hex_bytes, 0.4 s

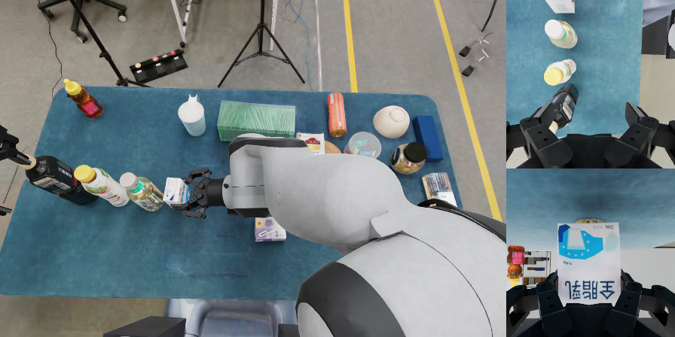R -201 740 219, -94 34 6, -7 0 -100, 59. L -425 474 155, 0 100 -1, -7 -1 -100, 85. Camera 839, 1 93 37, 100 -1 0

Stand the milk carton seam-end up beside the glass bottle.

7F87FC80A800800800C76800800800800800800013
